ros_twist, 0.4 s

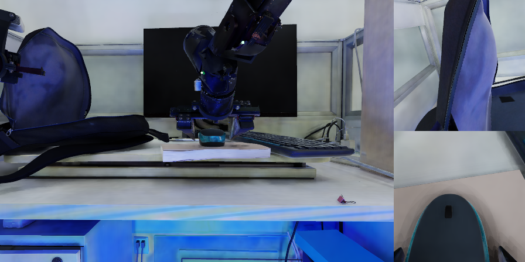R 499 -50 100, 78 2 -62, 2 -100 0, 77. L 509 385 246, 97 24 8, 25 -95 -16, 5. Camera -35 -19 131, 100 1 -4, 0 -100 0

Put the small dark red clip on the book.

right_twist: {linear: {x: -0.073, y: -0.022, z: 0.088}, angular: {x: 0.00, y: 0.02, z: -0.01}}
right_gripper: {position: 0.078}
left_twist: {linear: {x: 0.001, y: 0.002, z: 0.001}, angular: {x: 0.00, y: 0.00, z: 0.00}}
left_gripper: {position: 0.000}
